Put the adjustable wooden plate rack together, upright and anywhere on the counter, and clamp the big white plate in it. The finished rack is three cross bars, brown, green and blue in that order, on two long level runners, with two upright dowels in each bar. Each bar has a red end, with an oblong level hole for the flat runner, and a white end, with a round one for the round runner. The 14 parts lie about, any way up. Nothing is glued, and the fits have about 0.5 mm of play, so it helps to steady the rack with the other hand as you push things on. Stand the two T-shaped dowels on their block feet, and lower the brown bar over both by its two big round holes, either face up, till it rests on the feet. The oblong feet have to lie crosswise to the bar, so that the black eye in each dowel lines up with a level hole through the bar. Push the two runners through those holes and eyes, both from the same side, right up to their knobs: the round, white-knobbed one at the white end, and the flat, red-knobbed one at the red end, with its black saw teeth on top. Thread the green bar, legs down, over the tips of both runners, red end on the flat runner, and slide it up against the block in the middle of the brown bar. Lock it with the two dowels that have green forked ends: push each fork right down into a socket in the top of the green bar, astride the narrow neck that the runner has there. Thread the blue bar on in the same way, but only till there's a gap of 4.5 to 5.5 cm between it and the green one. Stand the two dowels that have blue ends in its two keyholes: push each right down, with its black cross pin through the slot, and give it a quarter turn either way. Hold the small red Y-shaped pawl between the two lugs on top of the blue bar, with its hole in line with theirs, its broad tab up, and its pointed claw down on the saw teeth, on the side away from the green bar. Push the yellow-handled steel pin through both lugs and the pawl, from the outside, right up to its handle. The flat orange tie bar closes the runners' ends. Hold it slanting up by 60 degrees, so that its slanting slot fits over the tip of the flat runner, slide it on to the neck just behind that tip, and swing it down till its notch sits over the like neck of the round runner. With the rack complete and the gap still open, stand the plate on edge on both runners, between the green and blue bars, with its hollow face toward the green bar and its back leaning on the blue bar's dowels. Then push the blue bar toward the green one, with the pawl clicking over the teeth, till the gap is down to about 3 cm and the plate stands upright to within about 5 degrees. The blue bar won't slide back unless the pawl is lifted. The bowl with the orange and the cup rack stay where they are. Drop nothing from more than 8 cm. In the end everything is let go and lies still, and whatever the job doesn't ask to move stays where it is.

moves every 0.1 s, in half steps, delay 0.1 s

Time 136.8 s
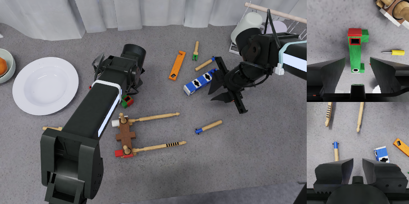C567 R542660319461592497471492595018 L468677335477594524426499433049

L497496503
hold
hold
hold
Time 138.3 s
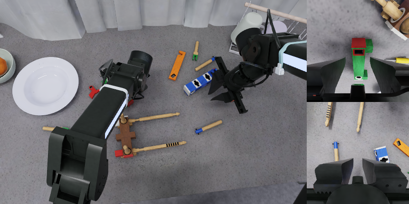C567 R542660319461592497471492595018 L472682334476594525426499433049

L495522505
L495520503
L497520503
L499520504
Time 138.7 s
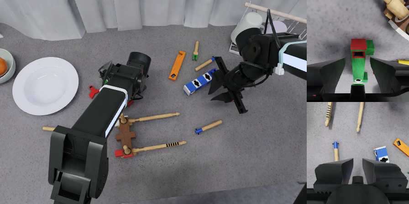C567 R542660319461592497471492595018 L471685334476594525426499433049

L499518502
L500512500
L502506501
L500506500
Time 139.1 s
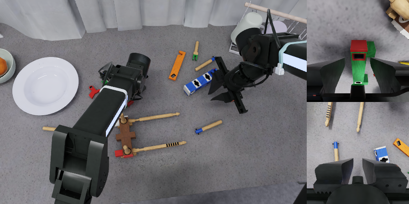C567 R542660319461592497471492595018 L471686335476594525426499432049

L501508498
L501508498498500499460
L501506498498500499460
L501504498498500499464
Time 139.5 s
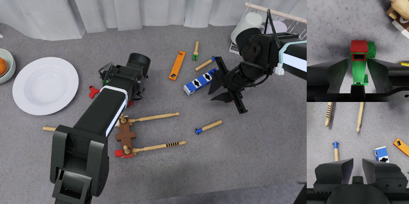C567 R542660319461592497471492595018 L471687335476594525426499432026

L502502499498500499475
L501502498498500499475
L501502498498500499475
hold
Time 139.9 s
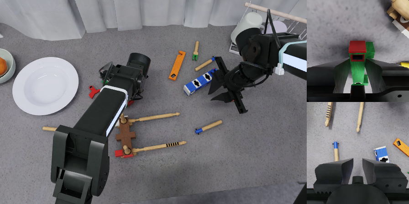C567 R542660319461592497471492595018 L471687335476594525426499432026

hold
hold
hold
R489500503505496504528 L502486499
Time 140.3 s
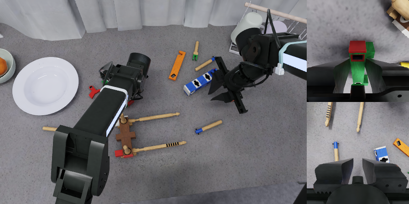C567 R542660319461592497471492595018 L471686335476594525426499432026

R480500505510490507528 L502472499
R462498508516482511517 L504448495500504494490
R449496511521476514500 L505426495501506488490
R439494512524472517500 L511414497503510480490
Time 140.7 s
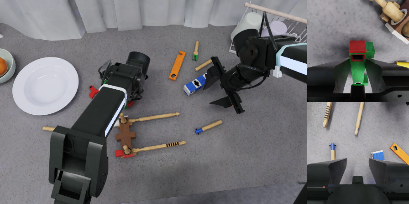C567 R537661320457590500464482592046 L472681333481596522425500434026

R437494512526470518500 L513418489501514473490
R436494513528470518500 L520434479498518468490
R436494513528470518500 L525440476499520465490
R436494515528468520500 L530448475499524465490
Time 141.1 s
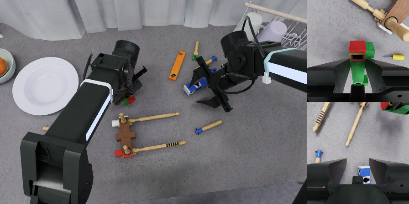C567 R526660322448585506451464579046 L475669329502598521421514440026

R434494513528468520500 L534454476500526463490
R435498511528468518500 L535462472499526465490
R434496513528468518500 L535468470497528466490
R437498512526470518500 L539472471498530468490
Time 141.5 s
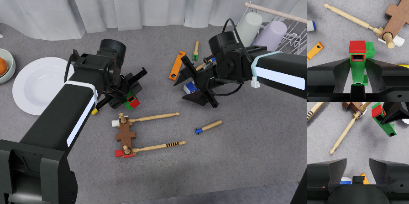C567 R515660324437578508442447562046 L481664323527595515419531451026

R443496511524472517500 L539476473500528471490
R456496511519478514500 L531480479502522478490
R462496508517482513500 L527482487505518483490
R467498505514484510500 L524482490504516485490
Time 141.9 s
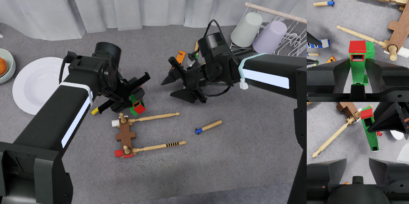C567 R507660326431571508439436547046 L487662318543590508418542461026

R467496505514484510500 L522482494506514485490
R472498505510486509500 L520484495506512487490
R478498504508490508500 L513486497505510491490
R479498502509490507500 L513486499505510491490
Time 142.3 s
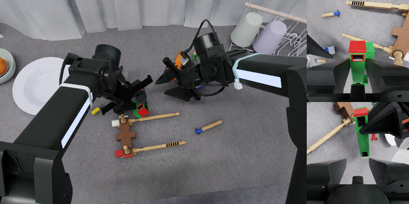C567 R503660327427568507439431539046 L490661316550587506419549467026

R479498502509490507500 L515488498505510491490
R477498502508490508500 L518490497505510489490
R481498503508492508500 L515492498505508491490
R485498502505494505500 L510492501504506495490
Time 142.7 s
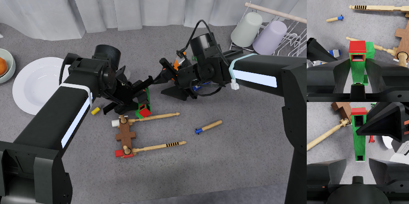C567 R501660327425566507439428533046 L492661315554584504420553470026

R489498501503496503500 L506494502
R492500498 L506492502
R494500498 L505492504
R494500498 L505492504
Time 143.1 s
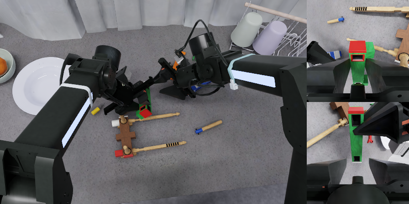C567 R500660327425566507440427532046 L493661315555584503420553471026

R494500498 L503492503
R494500498 L503494503
R496500501 L501494502
L501496502
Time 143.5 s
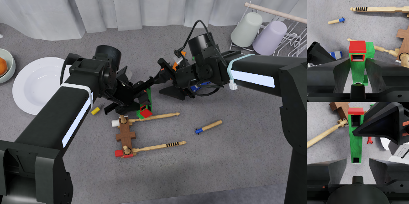C567 R500660327424565507440427532046 L493661315555583503420554472026

L501496502
L499496502
hold
hold
hold
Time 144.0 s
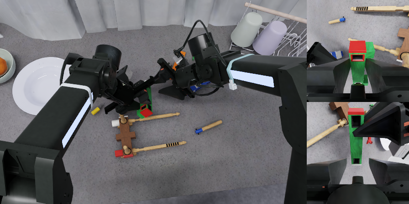C567 R500660327424565507440426531046 L493660316555583504420554473026

hold
R494506498
R490512499
R485518500
R485520502
R489514503
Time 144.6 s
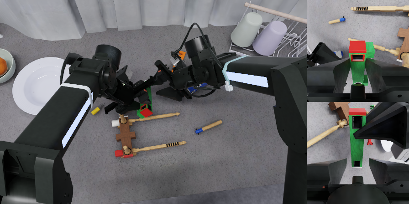C567 R497662327424564506440426531046 L493660316555583504420554473026

R491512504
R491510504
R491512504
R493510504
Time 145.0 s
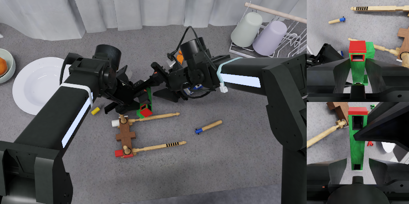C567 R495664327424564506440426530046 L493660316555583504421554472026

R495510505
R493510502
R498508501
R499504502
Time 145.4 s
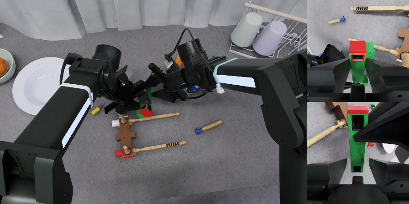C567 R493666327424564506440426530046 L493660316555583504421554472026

R503502503
R503502503
R503502503498502499460
R503502503498502499460
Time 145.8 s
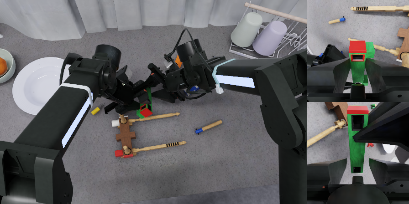C567 R493666327424564506440426531032 L493660316555583504420554472026

R503502503498502499468
R502500501498500499475
R502500501498500499475
R502500501500500500475
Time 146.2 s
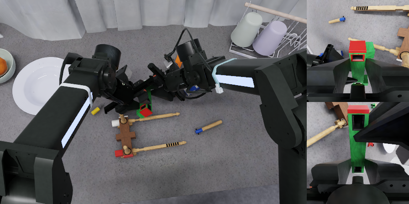C567 R493666327424565506440426531026 L493660316555583504421554472026

hold
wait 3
L502500499500500500517
L502500499500500500517
L500502500500500500514
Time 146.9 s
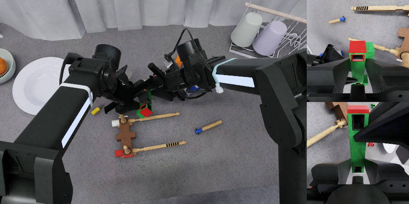C567 R494666327424565506440426531026 L493659316556583504421554473039

L498504499
R496500499 L498504499
L499504498
L498504499
hold
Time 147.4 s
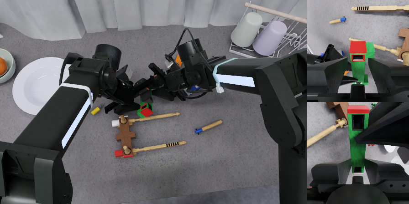C567 R494666327424565506440427531026 L493660316556583504421554473041

hold
L492490500
L482476499
L472460496504502499540
L468446495509506498540
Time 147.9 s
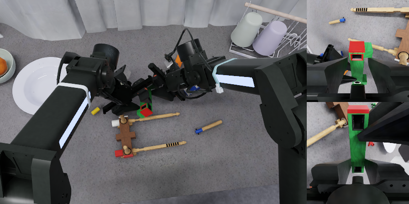C567 R493666327424565506440426531026 L490657315555583504420554472054

R507484498502500494490 L471448492517514498535
R512468493505498491490 L473456486521520498516
R524452488509494482490 L478468483528526497506
R531446484513492477490 L479476486534528497500
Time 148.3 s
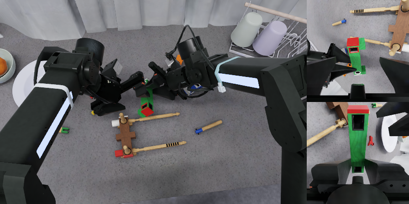C567 R495661327427568508436428528026 L485648313557582508419557487088

R544452477514490471490 L482484489537530496500
R549458474517488467490 L482486491538532496500
R554474471516488463490 L482490491538532496500
R554486471516488463490 L482492489538532496500
